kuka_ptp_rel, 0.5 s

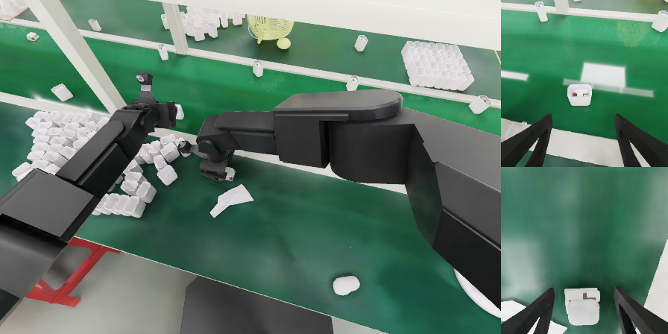R joints -58 -9 103 -46 -63 12 63, 536 114 19, 1 -1 -100, 97 -23 1, 60. L joints 26 -29 -32 71 39 11 -28, 696 288 102, 82 -7 -57, -9 -100 -1, 66. Torso joints 40. Base. Camera 218 24 593, 50 1 -87, 1 -100 0

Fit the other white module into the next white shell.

R: PTP_REL {A1 1.05, A2 0.00, A3 -2.00, A4 0.09, A5 1.62, A6 0.39, A7 0.75}
L: PTP_REL {A1 -1.11, A2 -1.06, A3 0.49, A4 3.13, A5 0.12, A6 1.04, A7 -1.28}
L: GRIP(66.5)
